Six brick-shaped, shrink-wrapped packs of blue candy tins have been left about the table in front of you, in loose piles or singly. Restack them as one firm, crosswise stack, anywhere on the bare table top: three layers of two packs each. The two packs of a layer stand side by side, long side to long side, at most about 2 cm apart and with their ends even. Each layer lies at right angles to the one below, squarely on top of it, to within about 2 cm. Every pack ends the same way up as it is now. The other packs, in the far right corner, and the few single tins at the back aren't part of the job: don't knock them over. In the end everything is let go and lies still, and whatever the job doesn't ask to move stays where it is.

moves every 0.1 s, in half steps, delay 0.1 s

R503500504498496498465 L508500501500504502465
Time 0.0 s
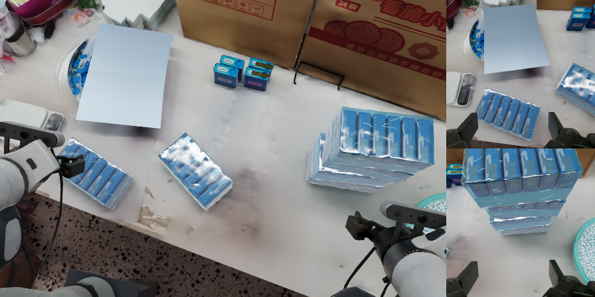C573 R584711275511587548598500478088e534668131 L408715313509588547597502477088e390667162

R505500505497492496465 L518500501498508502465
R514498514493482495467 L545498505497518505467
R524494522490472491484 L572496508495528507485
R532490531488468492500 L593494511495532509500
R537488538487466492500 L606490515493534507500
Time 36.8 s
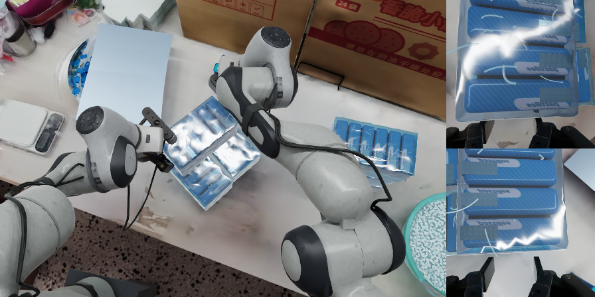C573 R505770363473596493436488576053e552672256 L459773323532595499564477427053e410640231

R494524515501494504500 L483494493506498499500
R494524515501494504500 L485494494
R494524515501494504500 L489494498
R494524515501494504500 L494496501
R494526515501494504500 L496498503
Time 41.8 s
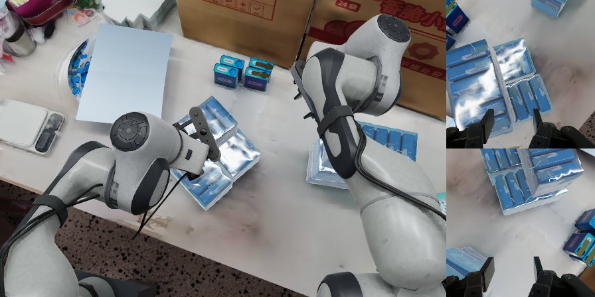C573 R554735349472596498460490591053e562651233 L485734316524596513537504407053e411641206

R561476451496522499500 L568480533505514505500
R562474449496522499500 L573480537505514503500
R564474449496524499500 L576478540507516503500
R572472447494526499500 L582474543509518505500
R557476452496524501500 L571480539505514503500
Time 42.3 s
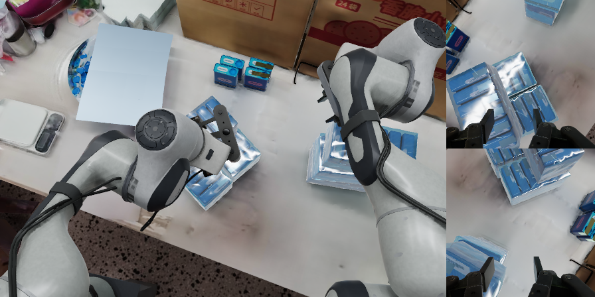C573 R568730344473596500470492595053e563649229 L496729319522596518526512404053e413641211

R559474452496524501500 L575480538504516501500
R562474449496526501500 L580478541506518501500
R570470446494528501500 L586474544509520503500
R555476452496522501500 L575480538506516501500
R557474452496524501500 L580480539506514501500
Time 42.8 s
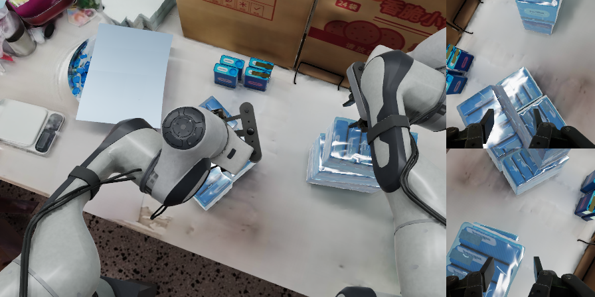C573 R582725339474596501482494598053e565648225 L508723322522595522514519403053e414640218

R561472451496524501500 L584480541508516501500
R568470448494528501500 L592478543510518500500
R556474456496524501500 L580484539506514499500
R558474456496524501500 L584486541506514497500
R562476457496524501500 L588486544508516497500
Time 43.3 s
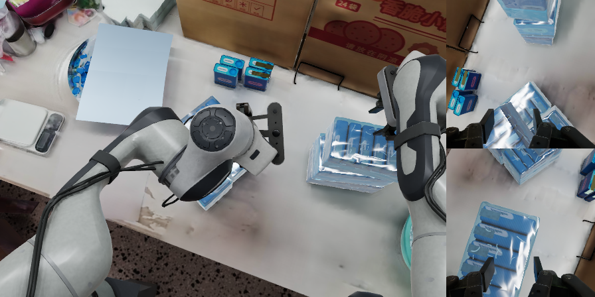C573 R595720333474597502493496600053e566646222 L519719325524594526503526403053e416640226

R569474452496528503500 L599484544510518496500
R556478460496524503500 L585490539506514497500
R560482460496524503500 L592496539506514497500
R564488459496524503500 L597500545508516497500
R574490455496528501500 L607502545510518496500
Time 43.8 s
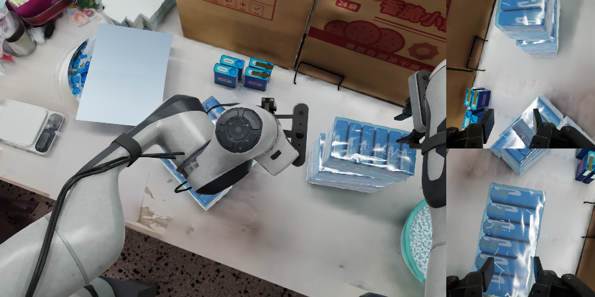C573 R609717326475597504505497600053e568646220 L534715328527591531491535407053e419642237

R559494462496524503500 L592506541505514495500
R561502465496522503500 L596520539503512495500
R564512469496520503500 L598528540503510495500
R570520472496520503500 L604534539505510495500
R559520478496516503500 L589534538501506496500
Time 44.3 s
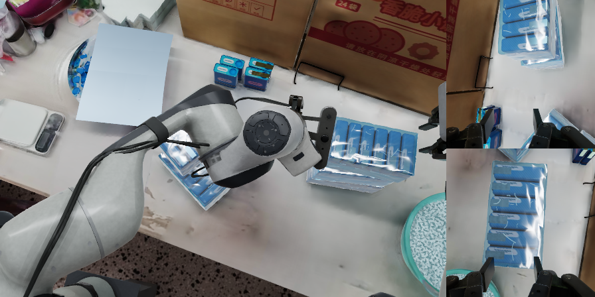C573 R621717320475597505514498599053e571646219 L547716329531589533482539410053e422645246

R555530487496514503500 L579542538499504496500
R547534492498510502500 L567546539
R544534497498508502500 L559546539502498500500
R540532499500506502500 L555544536
R538528500 L548542535
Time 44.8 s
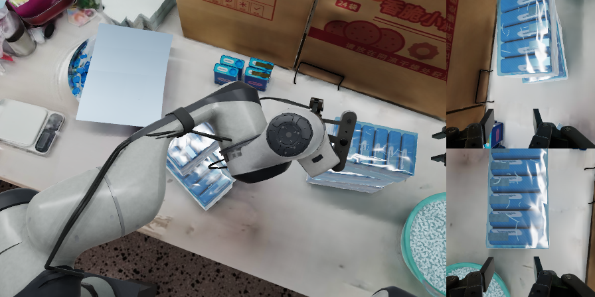C573 R629722317474597504519501598053e574648220 L558720329533589532479540411053e427650254

R529520503 L536534535
R523518504 L526534536
R519518505 L520536535
R519520503 L520538533
R519524503 L522542533
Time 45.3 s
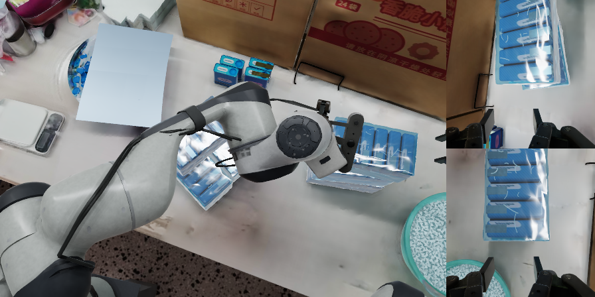C573 R631725317474596504520501598053e576649222 L561723329534589532479540411053e430652257

R520526501 L524542533
R518524501 L522540533
R514520500 L520534533
R510514500 L518530534
R508512501 L516526534
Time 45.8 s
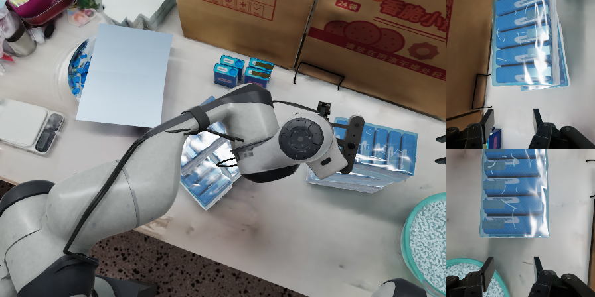C573 R633727317474596504520501598053e576650222 L562725329533589532479540411053e431653258

R508510501 L515524532
R508510501 L515526532
R508510501 L516526526
R508510501 L514524522
R508510501 L512520520
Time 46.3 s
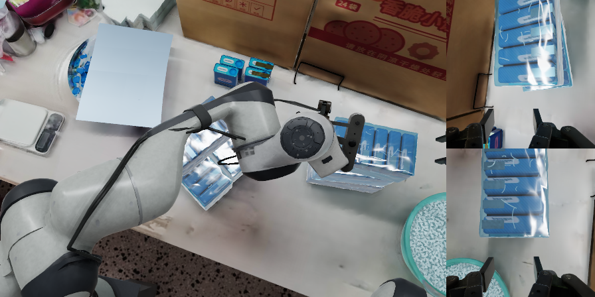C573 R633727318474597505520501598053e577650222 L563726331533589533480540411053e432654259

R506510499 L510518521
R502508498 L509518519
R498504498 L509518517
R496502499 L508514511
R494500501 L505508507
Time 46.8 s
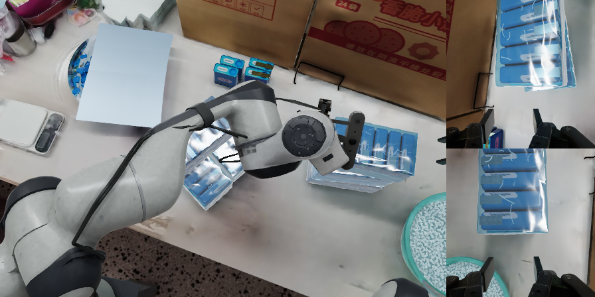C573 R635728317474597505521500598053e577650222 L563728332533589533481540411053e433655260

R494500501 L505504505
R494500501 L503502506
R494500501 L503504504
R494500501 L501504504
R496500499 L501506504
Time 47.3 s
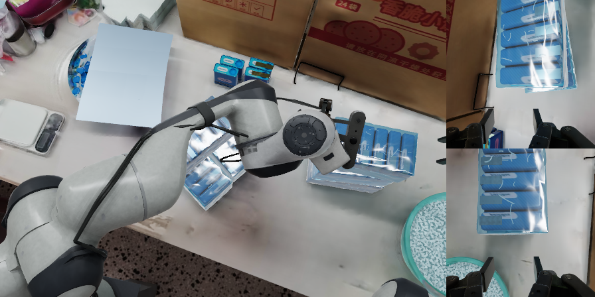C573 R634728318474596506521500598053e577650222 L564728333533588533481540411053e433655261

L501506504
L501506504
L501506506
L501506504
L501504504
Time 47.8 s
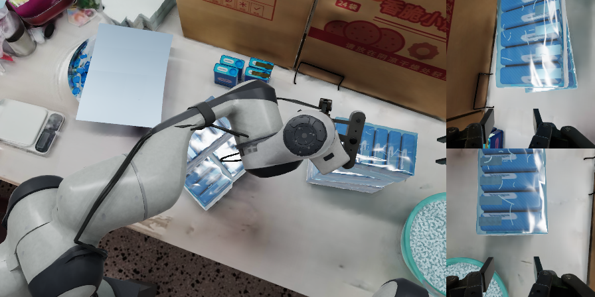C573 R634729318474596506521500598053e577650222 L564728333533588533481540411053e433656261

hold
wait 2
R495528495 L500530500500502498500
R492558491500502500500 L498560498
R490580488 L495584495
R486592488 L498602490
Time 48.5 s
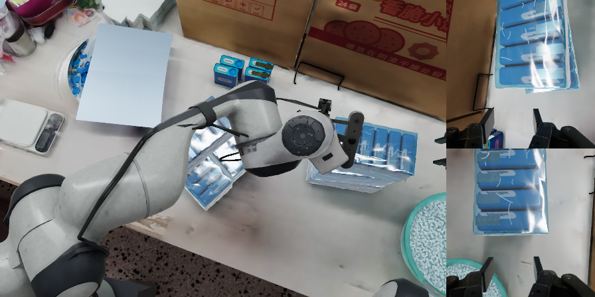C573 R634735318474596506522499598053e577650222 L564733334534588533481541411053e434657262

R480592491 L504604487
R479588497 L508598487
R462562504 L528568483
R447538513 L541540481500502500500
R434514517499498504500 L557504474499504494500
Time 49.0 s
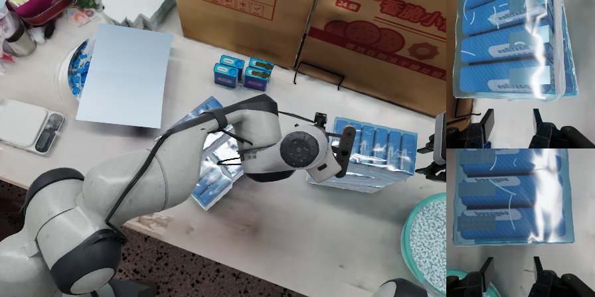C573 R629750317474596506522500598053e577650223 L567751331534589532480540411053e438662266

R424496521499498506500 L564480473498506490500
R430476518499500506500 L561460480500506486500
R420464519498500511500 L573444476501508482500
R410442519500500510500 L567418475501508480500
R402420518500500510500 L559394476502508477500
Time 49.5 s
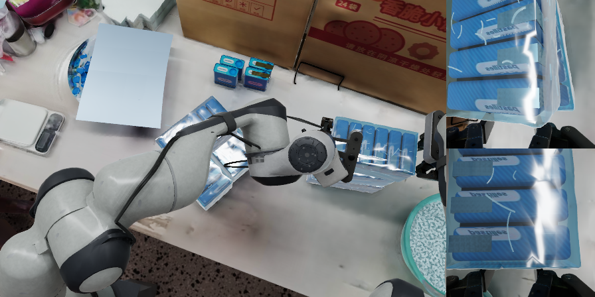C573 R627750318474596507521499598053e575649222 L571751330534588532480540411053e440663266

R375412515500496510500 L531384468503506479500
R374426513498496512500 L529394465501506480500
R351434507494492515500 L505398455499504482500
R358456501492492515500 L512416447497506482500
R366468498493492517500 L519426446497506482500
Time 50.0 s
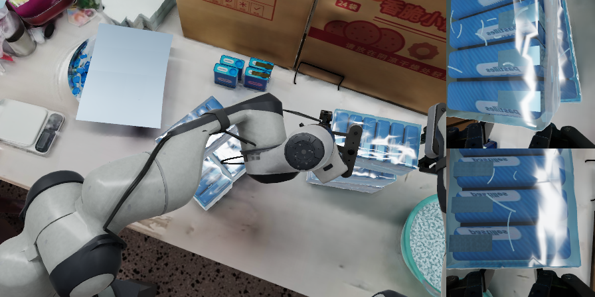C573 R622740320476597510521495598053e572647219 L567742332534587535483543411053e437659263

R353470496491488518500 L506426440497502482500
R337464497490484516500 L489422435497496480500
R347466497492484515500 L498426438497498480500
R362468499492488515500 L515428443498500478500
R361466495492486515500 L514428441498500478500
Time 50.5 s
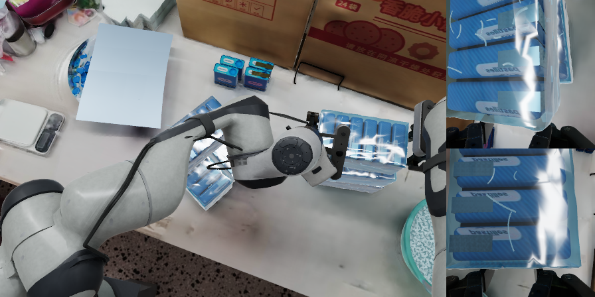C573 R614738321475597508516495599053e568645217 L557739330531588537486542411053e432653257

R347466495492480515500 L501430435498492476500
R357470495492482515500 L511434441498494476500
R342468498492476513500 L496430438498490476500
R357470495492480513500 L513432443498494478500
R351470494490476514500 L508430440500492476500
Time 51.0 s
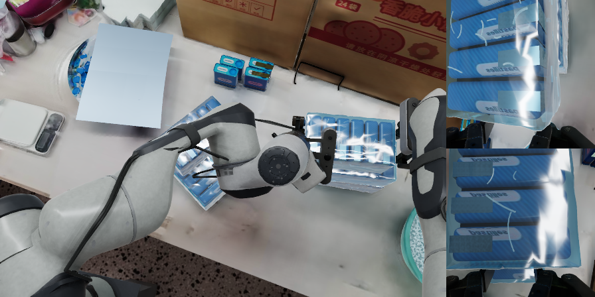C573 R605736322475596507509496600053e566644216 L548737326528588539493542410053e427648250

R339470494490472514500 L498430438500486476500
R352472490490476514500 L513434441500490476500
R340472490490472514500 L500434441500488476500
R358474487490478512500 L520436450502494475500
R352474486490476512500 L512436449502492475500
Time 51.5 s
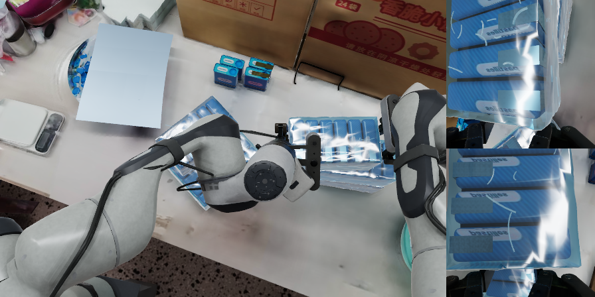C573 R595735324473596504497495600053e563644216 L538735322524588541503542409053e422644240

R338476486488472512500 L500438449502488475500
R351478482488476510500 L513440455502492477500
R339478482488474510500 L502440453504488477500
R359478479488480510500 L522440460504494477500
R352480476486476511500 L513440459504490477500
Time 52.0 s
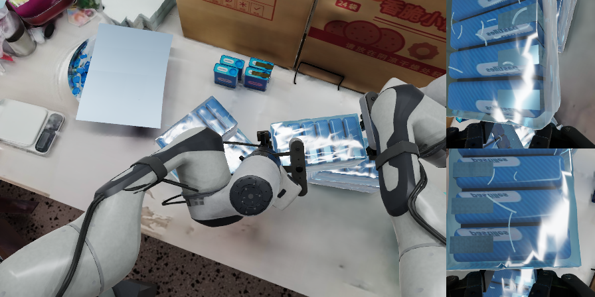C573 R584734326473596501486495599053e562644216 L528735317519588544513542410053e417641230

R338486478485472509500 L503446459504486477500
R352484476485476509500 L514446465504490477500
R340490476485474509500 L504450465504488477500
R362490472485480509500 L524446474505494479500
R356494473485478509500 L518448475507492479500
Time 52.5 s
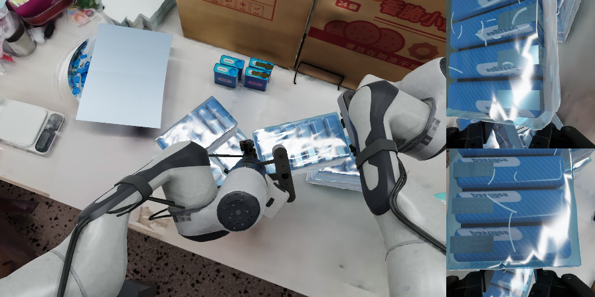C573 R573735328473596498475495597053e560644217 L518736313514588546524542412053e414640221

R344504477485474509500 L510458476507488479500
R358504475485476509500 L523456480506492477500
R348514479483472507500 L515462479506488477500
R346522479483470507500 L515462481506488477500
R339534484483466507500 L509472482506484477500
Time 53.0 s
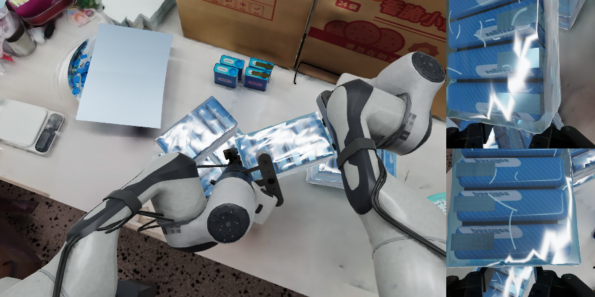C573 R563737329474596496466495594053e558644218 L509739309509588547533541415053e411640216

R357528481483472509500 L523462490509490478500
R355534482483470509500 L521466494509488478500
R357532483483470507500 L524466500511488478500
R348538487483468507500 L517472503511484478500
R361528483483474507500 L526462510513490480500
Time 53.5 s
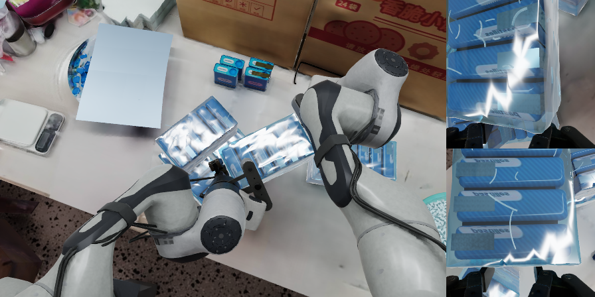C573 R552744332476597492454496589053e558646223 L501747305503589546544540420053e410640212

R355532484483472507500 L521464515513490480500
R357530483483472507500 L519462519515490479500
R349538483483472507500 L512472522515488479500
R343546484481472505500 L504480526515488481500
R362536476481478505500 L517468530517496481500
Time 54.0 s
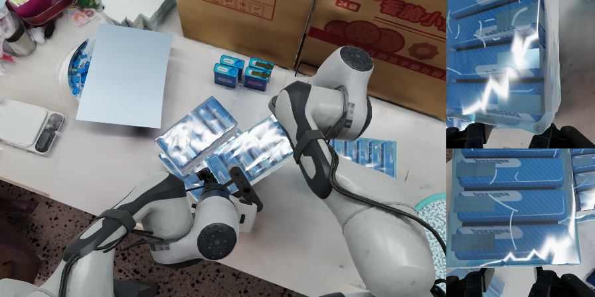C573 R540751335477597489443496582053e557649229 L493754302497589545554539426053e410641210

R370534475481480505500 L520464533517498481500
R370538473483484505500 L514468538519502483500
R364546472483486505500 L505478542519502483500
R363554470484488503500 L501486542519504483500
R369558467482490503500 L503490544520506485500
